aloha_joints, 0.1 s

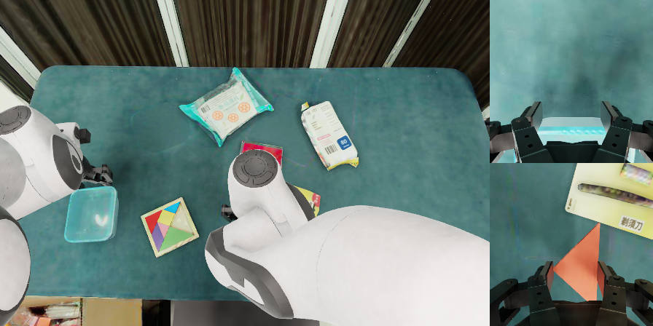R joints 23 13 8 -143 -3 156 -12, 400 4 69, 0 2 -100, 2 -100 -2, 45. L joints -2 22 20 -135 -19 154 -23, 473 427 41, 0 -1 -100, 21 -98 1, 61. Camera 203 -8 849, 41 4 -91, 8 -100 -1
[-0.037, 0.388, 0.357, -2.357, -0.325, 2.696, -0.403, 0.72, 0.403, 0.228, 0.145, -2.494, -0.055, 2.724, -0.204, 0.53]

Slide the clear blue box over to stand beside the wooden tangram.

[-0.075, 0.339, 0.398, -2.414, -0.308, 2.709, -0.466, 0.72, 0.439, 0.266, 0.165, -2.425, -0.092, 2.683, -0.205, 0.06]
